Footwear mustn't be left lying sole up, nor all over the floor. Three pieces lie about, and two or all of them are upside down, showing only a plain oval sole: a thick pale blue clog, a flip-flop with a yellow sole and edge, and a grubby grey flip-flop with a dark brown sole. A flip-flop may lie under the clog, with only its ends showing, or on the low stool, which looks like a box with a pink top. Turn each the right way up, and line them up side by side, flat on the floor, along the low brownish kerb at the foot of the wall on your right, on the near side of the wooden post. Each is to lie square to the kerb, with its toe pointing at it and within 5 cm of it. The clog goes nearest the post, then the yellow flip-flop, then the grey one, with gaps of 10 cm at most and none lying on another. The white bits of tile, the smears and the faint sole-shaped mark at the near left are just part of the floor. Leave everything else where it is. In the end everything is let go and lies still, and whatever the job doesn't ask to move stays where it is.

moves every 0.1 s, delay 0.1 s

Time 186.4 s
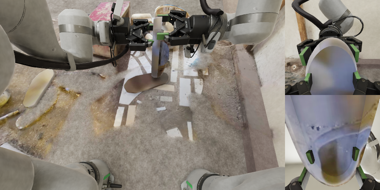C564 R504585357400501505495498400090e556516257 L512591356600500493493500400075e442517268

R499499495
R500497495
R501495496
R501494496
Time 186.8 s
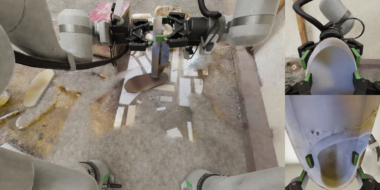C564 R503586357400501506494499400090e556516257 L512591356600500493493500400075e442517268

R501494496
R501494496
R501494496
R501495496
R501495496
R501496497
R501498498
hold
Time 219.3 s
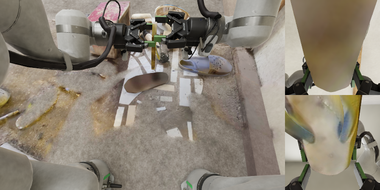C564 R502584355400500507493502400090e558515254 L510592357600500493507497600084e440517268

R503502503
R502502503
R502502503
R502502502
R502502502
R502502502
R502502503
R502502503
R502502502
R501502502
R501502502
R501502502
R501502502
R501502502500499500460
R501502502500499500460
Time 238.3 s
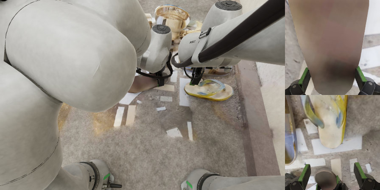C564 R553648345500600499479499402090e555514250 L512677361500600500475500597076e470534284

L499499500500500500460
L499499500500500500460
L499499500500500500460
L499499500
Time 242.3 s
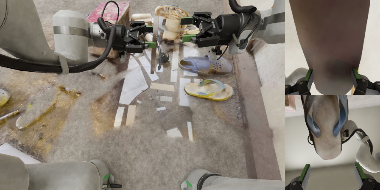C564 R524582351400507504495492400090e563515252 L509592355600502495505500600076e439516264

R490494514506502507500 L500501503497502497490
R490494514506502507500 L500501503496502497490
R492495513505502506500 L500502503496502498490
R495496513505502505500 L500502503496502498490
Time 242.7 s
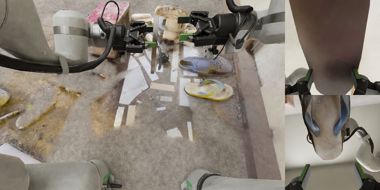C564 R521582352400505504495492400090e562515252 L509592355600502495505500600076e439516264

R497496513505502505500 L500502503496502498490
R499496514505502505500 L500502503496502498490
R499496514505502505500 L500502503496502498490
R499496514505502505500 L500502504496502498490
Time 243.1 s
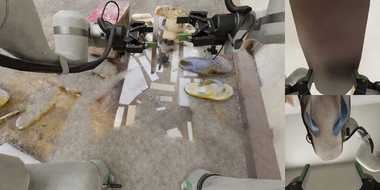C564 R521582351400505504495492400090e562515252 L509592354600501494506501600076e438516265

R499496514505502505500 L500501504497501498490
R499496514505502505500 L501500505
R499498512505502503500 L502498505
R500500509503501502500 L503497504
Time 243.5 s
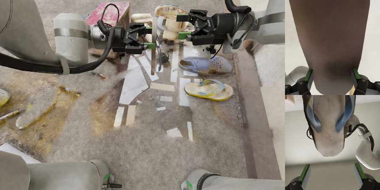C564 R520581353400501506494495400090e562515253 L509594355600499494506503600076e438517267

R501500506 L503497504
R502498505 L503497504
R503496505 L502497503
R503496504 L502497503
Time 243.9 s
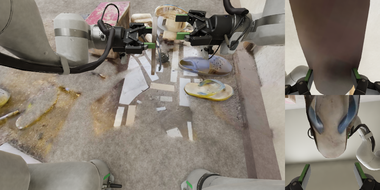C564 R520581354400500506494495400090e562515254 L509593355600499494506502600076e438517267

R503496504 L502497503
R503497504 L502497503
R502497504 L502498503
R502497504 L502498503
R502497504 L502499503
R502497504 L501500502
R502497504 L501500502
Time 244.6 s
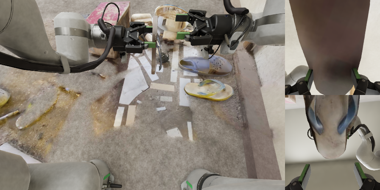C564 R520581354400500506494495400090e562515254 L509593355600499494506502600076e438517267

R502498503
R502499503
R501500502 L501499502
hold
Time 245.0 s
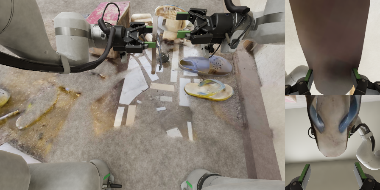C564 R520581355400500507493496400090e562515255 L509593355600499494506502600076e438517267

hold
hold
hold
hold
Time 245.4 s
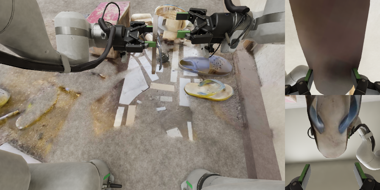C564 R520581355400500506494496400090e562516255 L509593356600499494506503600076e438517267

hold
hold
R486501500
R474503501
R474504501
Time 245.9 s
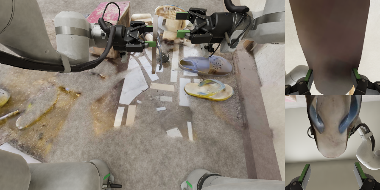C564 R518580355400499506494496400090e562516255 L509593356600499494506503600076e438517267

R471507501
R474508500
R477507500
R479507499
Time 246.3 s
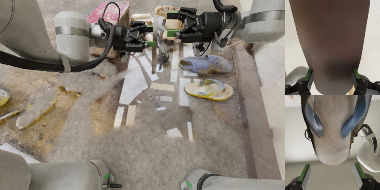C564 R510581356400499505495496400090e560516256 L509593356600499494506503600076e438517267

R482507498
R485507498
R487506497
R489508497
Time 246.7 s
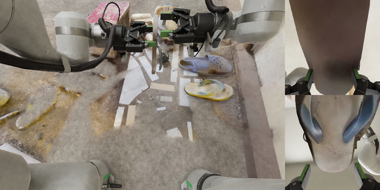C564 R506582357400499505495496400090e559516256 L509593356600499494506503600076e438517267

R490510497
R491511497
R492511498
R494509498
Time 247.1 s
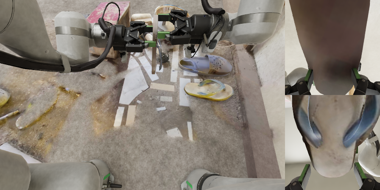C564 R504583356400499505495496400090e559516256 L509593356600499494506503600076e438517267

R495507498
R496505498
R497504498
R497503497
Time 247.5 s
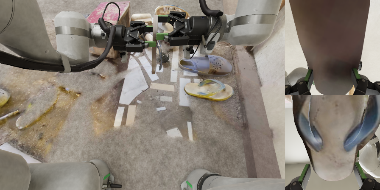C564 R503585357400500505495496400090e558516257 L509593356600499494506503600076e438517267

R499501496
R500499496
R502497497
R502497497
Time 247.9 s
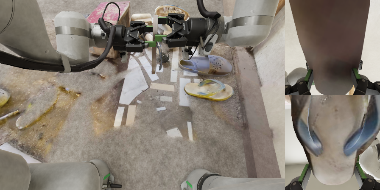C564 R503586357400500506494496400090e558516257 L509593356600499494506503600076e438517267

R502496497
R502496497
R502496497
R502496497
R502496497
R502496497
R501496497
R500497497
R500498498
hold
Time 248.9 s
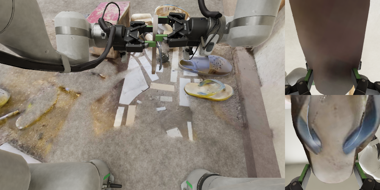C564 R503585356400500506494496400090e558516256 L509593356600499494506503600076e438517267

hold
hold
R500501500500500500460
R500501500500500500460
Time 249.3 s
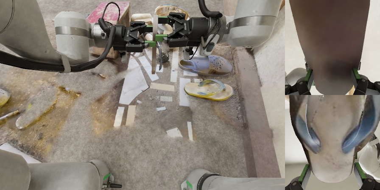C564 R503585356400500507493496400089e558515255 L509593356600499494506503600076e438517267

R500500500500500500460
R500500500500500500460
R498500498500499500460
R498500498500499500460
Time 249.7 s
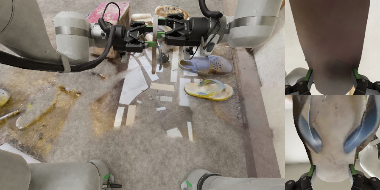C564 R503585356400500507493496400067e558515255 L509593355600499493507503600076e438517267

R498500498500499500460
R498500498
R498500498
R498500498
R499500498
R499500498
R499500498
R499500498
R499500498
R499500498
R499500498
R499500498
R499500498
R499500498
R499500498 L500501500500500501515
R499500498 L500501500500500501515
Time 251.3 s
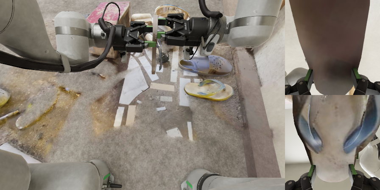C564 R503585356400500507493496400067e558515255 L509593355600499493507503600076e438517267

R499500498 L500501500500500501515
L500501500500500501511
R503500502
R506500503 L500502499
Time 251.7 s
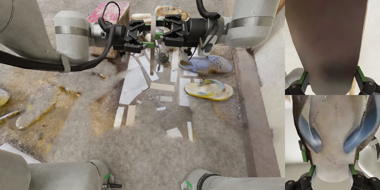C564 R502585355400500506494496400067e558515255 L509592356600499493507503600091e438517267

R506500503 L500502499
R506500503 L500502499
R506500503 L500502499
R506500503 L500502499
R506500503
R518500502 L485501499
R529499500 L470500500
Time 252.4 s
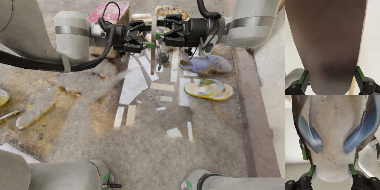C564 R504585355400500507493496400067e559515255 L508593356600501494506503600091e438517267

R531498500 L464499501
R536499498500500496490 L456495502
R537502495500499491490 L454494502
R531501495499499490490 L460494501500502497500
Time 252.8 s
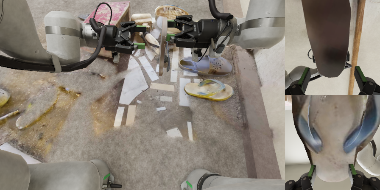C564 R514587354400504507493496400067e561515254 L498594357600503495505503600091e436517267

R527502491498499487490 L458495502500502497500
R525506488497500484490 L457496503500502497500
R520507488497501484490 L461496503500502497500
R520511484496502481490 L473497502500502496500
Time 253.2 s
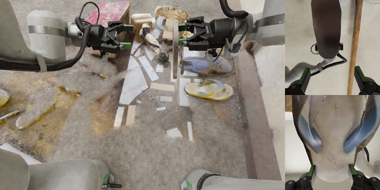C564 R523590350402519505495498400066e562514249 L485594357600503495505503600091e433517268

R522516478495502479490 L486497501500502496500
R523521472495503476490 L496497500500502497500
R523523469495503476490 L499497499500503497500
R520524467496504475490 L499496498500503497500
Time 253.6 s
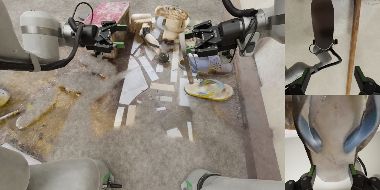C564 R532598342411545504494496400066e563512238 L482594358600502495504504600091e432518269

R518525467496504475490 L499496498500503497500
R516527468496504475490 L499496498500502497500
R515528468497504475490 L499496498500502497500
R514531469497504475490 L499496498500502497500
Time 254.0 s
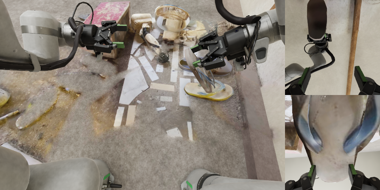C564 R538606334424565503492496400066e562511228 L482594358600502495505504600091e432518269

R514532470497504474490 L499496498500502497500
R513534471497504474490 L499496498500502497500
R513534472497504474490 L499497499
R513535474498504474490 L498499501
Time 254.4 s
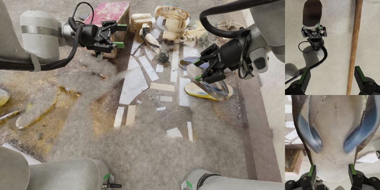C564 R543617325445583501491495401066e560511218 L482593357600500494506504600091e432518270

R513536475498504474490 L498500501
R512537476499504474490 L498500501
R511538477499504474490
R511540479499504474490
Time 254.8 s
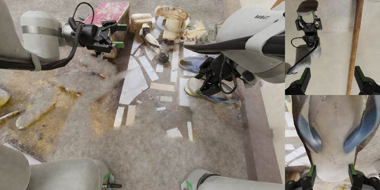C564 R547630318469595500488496401066e556512214 L482593358600500493507504600091e431519270

R511541480499504474490
R507528487500503482490
R506529490500503487490
R507532493501503490490
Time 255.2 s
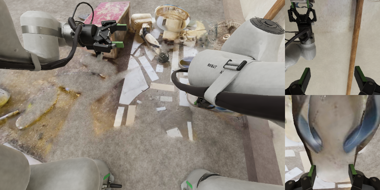C564 R550641312490600499487498401066e552512213 L482593358600499494506504600091e431519271

R508540493500503490490
R505534495499503492490
R501539497499502495490
R500543500499502498490
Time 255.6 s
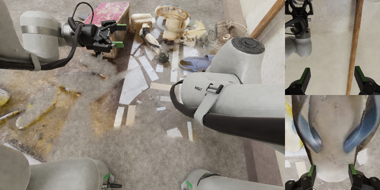C564 R552649309499600500486500401066e551512218 L482593358600499494506504600091e431519271

R500549501
R499541501498502500490
R498540502498502500490
R497536504498503500490
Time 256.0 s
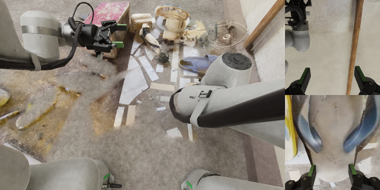C564 R553660308500600500487500401066e552511228 L482593358600499493507504600091e431519271

R496533505
R496529505
R495526505
R495522506
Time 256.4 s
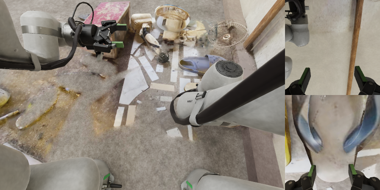C564 R554668307501600500486500401066e553511239 L482593358600499493507504600091e431519271

R495519507
R495518508
R495517508
R495517507
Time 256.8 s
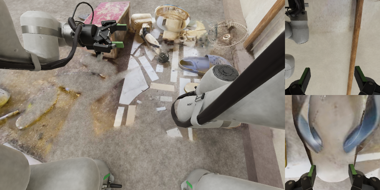C564 R554671307501600500486500401066e555512244 L482593358600499493507503600091e431519271

R495517507
R495514507
R496511507
R497509507
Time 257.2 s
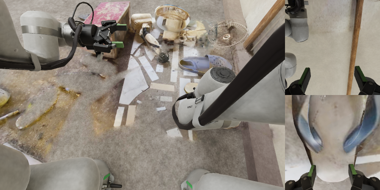C564 R553674307501600499486500401066e556513248 L482593358600499493507503600091e431519271

R497507507
R497506506
R497506506
R497506506
R497506506
R497506506
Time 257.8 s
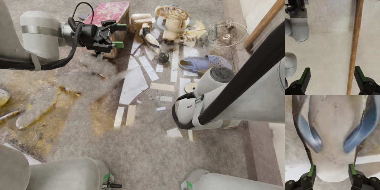C564 R553674307501600499486500401066e556513249 L482593358600499493507503600091e431519271

R498506505
R498506504
R499504502
R500503501
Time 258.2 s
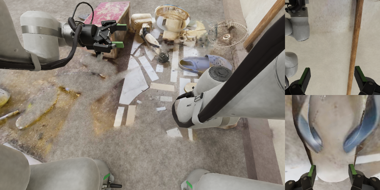C564 R552675309500600499484499401066e556514251 L482593358600499493507503600091e431519271

hold
hold
hold
R501499500500500500524
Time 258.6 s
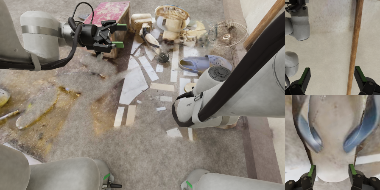C564 R552676309500600499484499401066e557514252 L482593358600499493507503600091e431519271

R501499500500500500524
R501499500500500500524
R501500500500500500519
R500500499500500500505
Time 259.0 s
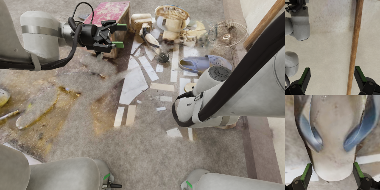C564 R552675309500600499484499401090e557514252 L482593358600499493507503600091e431519270

hold
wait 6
R500480498
R500461498
R502438501
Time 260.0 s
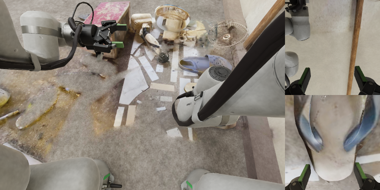C564 R552675309499600498482498402090e555513247 L482593357600499493507503600091e431519270

R505419505
R508408511502498499500
R504428506503497499500
R505431509503498501500
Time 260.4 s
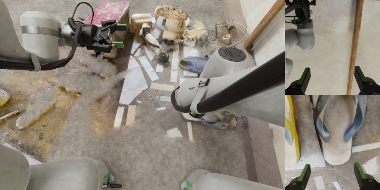C564 R555654313502600498482498402090e551511230 L482593357600499493507503600091e431519270

R507435514502498502500
R511431522501498503500
R515427531500497503500
R518425535500497503500
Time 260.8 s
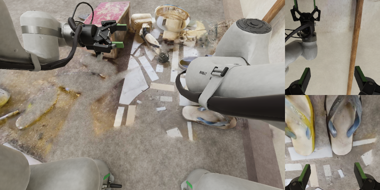C564 R559636319502600499482500402090e549512218 L482593357600499493507503600091e431519270

R513446524500497502500
R507467513499497501500
R500485502499496501500
R496494497499496501500
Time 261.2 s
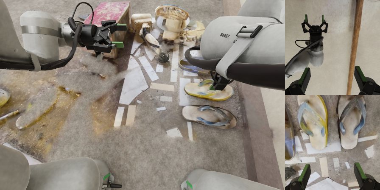C564 R564624326501600500481501402090e549512216 L482593357600500493507503600091e431519270

R496496496499496501500
R496496496499496501500
R496496496499496501500
R496496496499496501500
R496496496499496501500
R496495497499497501500
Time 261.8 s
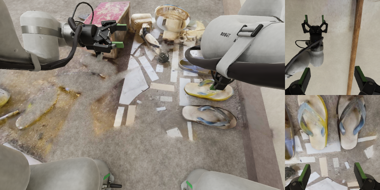C564 R563624325501600500482500402090e549512216 L482593357600500493507503600091e431519270

R496495498
R496495500
R496495500
R497495500
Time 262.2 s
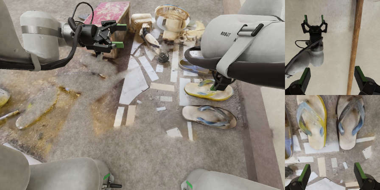C564 R563624325501600499484499401090e549512216 L482593357600500493507503600091e431519270

R497495500
R497495500
R497495500
R497495500
R497496500
R497496500
R497498499
R497498499
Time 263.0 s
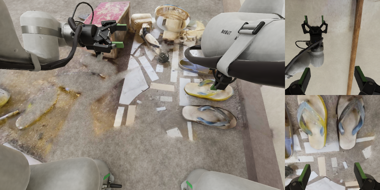C564 R563623325501600499484499401090e549512216 L482593357600500493507503600091e431519270

R497499499
R497499499
R497499499
R497499499
R497499499
R497499499
R497499499
R497500499
R497500499
R498501499
